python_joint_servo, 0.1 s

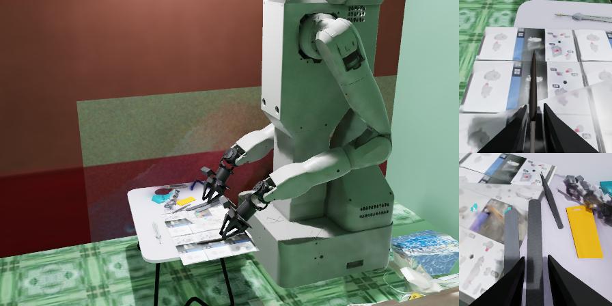R joints 32 -4 6 103 11 -24 14, 355 -130 22, 65 26 -71, 38 -93 0, 29. L joints -30 3 -7 -101 5 24 -8, 385 180 27, 73 0 -68, 1 -100 0, 21. Camera 894 1714 926, -31 -89 -34, -94 33 0
right.servo_j([0.556, -0.064, 0.107, 1.790, 0.200, -0.426, 0.252])
right.gripper.move(0.029)
left.servo_j([-0.516, 0.060, -0.130, -1.766, 0.091, 0.413, -0.144])
left.gripper.move(0.021)

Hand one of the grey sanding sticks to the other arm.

right.servo_j([0.547, -0.060, 0.107, 1.763, 0.197, -0.407, 0.248])
right.gripper.move(0.030)
left.servo_j([-0.520, 0.110, -0.137, -1.843, 0.085, 0.473, -0.087])
left.gripper.move(0.022)
